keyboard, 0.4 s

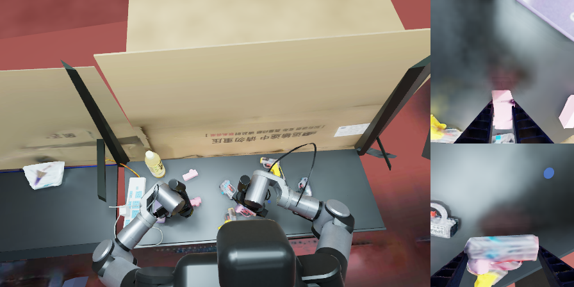R 134 1315 223, -1 100 -1, 85 1 -53, 89. L -119 1331 244, 16 98 7, -42 1 91, 25. Camera 1367, 0 93 37, 100 0 0

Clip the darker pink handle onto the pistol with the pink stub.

R> a55 w12 k2 e10 j2 x40 L> a3 r2 s2 e2 x25
